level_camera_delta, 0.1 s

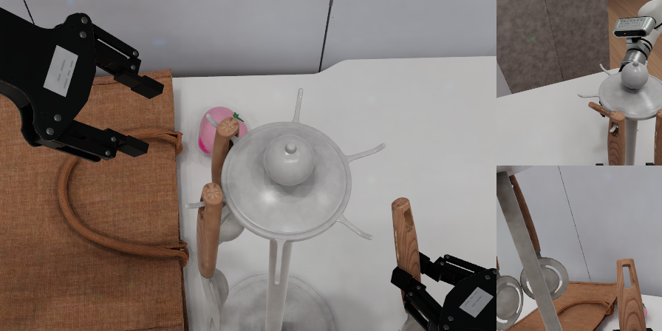R 149 562 198, -71 25 66, 70 24 67, 23. L -79 377 247, 75 66 -4, -17 13 -98, 41. Camera 774, 0 88 48, 100 0 0

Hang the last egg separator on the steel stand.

R491477485510499505477 L500500500500500500501
